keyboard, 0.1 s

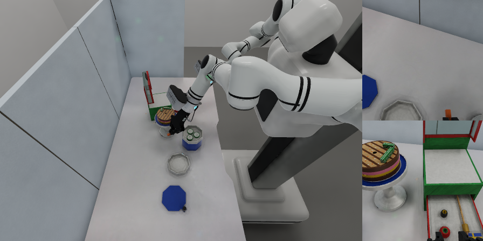R 35 637 679, -63 76 -14, -22 -1 98, 28. L -39 583 415, -45 87 -21, -42 0 91, 7. Camera 730, 0 77 64, 100 0 0

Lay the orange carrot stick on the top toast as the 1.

L> a6 r8 w13 e4 x7
